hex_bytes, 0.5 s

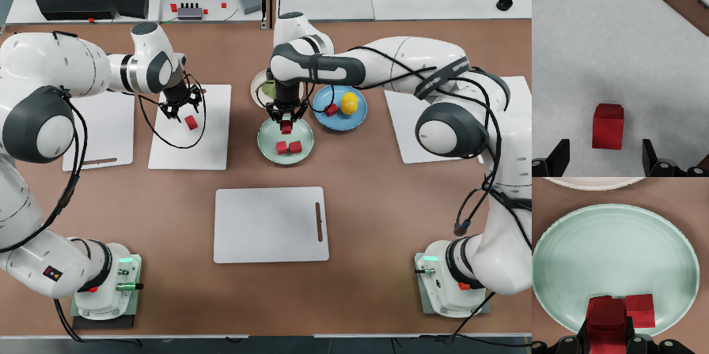R 60 943 543, 1 91 -41, 100 2 8, 32. L -283 966 600, 9 99 -12, 84 -1 55, 67. Camera 1038, -1 93 36, 100 1 0

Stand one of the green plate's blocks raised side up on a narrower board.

4A97097E6842BD2909FFA8067F77C38023A97F53D8
